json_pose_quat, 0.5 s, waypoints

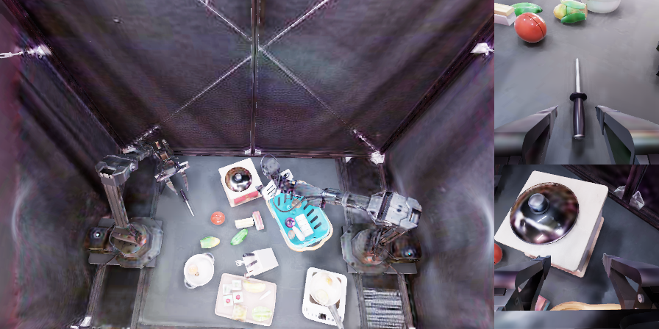R 234 -42 135, 42 55 -72, 70 -70 -12, 63. L 223 309 48, -72 -39 -57, -49 87 3, 39. Camera -220 3 1240, 44 2 -90, 3 -100 0
{"right": {"position": [0.234, -0.042, 0.135], "rotation": [0.195, -0.866, -0.335, -0.317], "gripper": 0.063}, "left": {"position": [0.223, 0.309, 0.048], "rotation": [0.451, 0.233, -0.855, 0.106], "gripper": 0.039}}

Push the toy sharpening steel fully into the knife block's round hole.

{"right": {"position": [0.235, -0.042, 0.136], "rotation": [0.195, -0.866, -0.334, -0.318]}, "left": {"position": [0.229, 0.314, 0.053], "rotation": [0.451, 0.229, -0.855, 0.115], "gripper": 0.038}}
